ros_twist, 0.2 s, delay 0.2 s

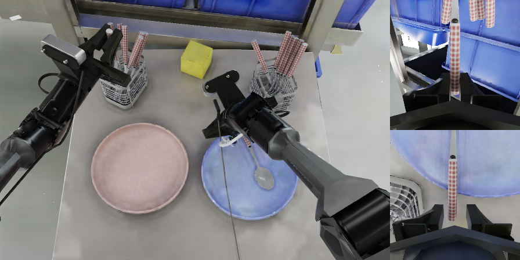R 425 -106 58, 45 0 -89, -40 89 -21, 32. L 506 151 234, 88 -47 11, 47 88 -1, 11. Camera -2 8 860, 44 -3 -90, 1 -100 3

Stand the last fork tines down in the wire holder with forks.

right_twist: {linear: {x: 0.005, y: 0.000, z: -0.022}, angular: {x: 0.00, y: 0.00, z: 0.00}}
right_gripper: {position: 0.032}
left_twist: {linear: {x: -0.006, y: -0.002, z: -0.055}, angular: {x: 0.00, y: 0.00, z: 0.00}}
left_gripper: {position: 0.000}
